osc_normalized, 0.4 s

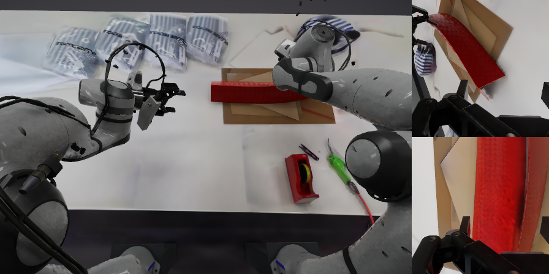R 760 -304 136, 28 3 -96, -96 -4 -28, 85. L 596 134 202, 26 -76 -59, -31 52 -80, 89. Camera 154 35 902, 38 0 -92, -1 -100 0

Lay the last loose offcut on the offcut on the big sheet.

[-0.044, -0.005, 0.171, 0.000, -0.004, -0.001, -1.00, 0.000, 0.000, 0.000, 0.000, 0.000, 0.000, -1.00]
